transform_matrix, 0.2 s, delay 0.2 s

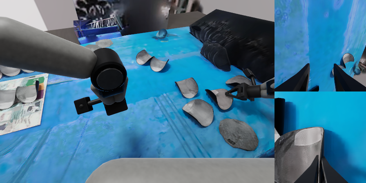R 537 -413 48, 52 51 -69, 16 -85 -50, 4. L 393 143 179, 63 18 -75, 69 30 66, 36. Base. Camera 64 58 549, 70 -1 -72, 0 -100 1
right matrix: 0.838 0.162 0.521 0.537 -0.150 -0.850 0.505 -0.413 0.525 -0.501 -0.688 0.048; gripper: 0.004
left matrix: -0.342 0.694 0.634 0.393 0.937 0.299 0.179 0.143 -0.066 0.655 -0.753 0.179; gripper: 0.036
base: 0.000 0.000 0.000

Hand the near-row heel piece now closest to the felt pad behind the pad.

right matrix: 0.828 0.173 0.533 0.540 -0.148 -0.850 0.506 -0.414 0.540 -0.498 -0.678 0.042; gripper: 0.000
left gripper: 0.038
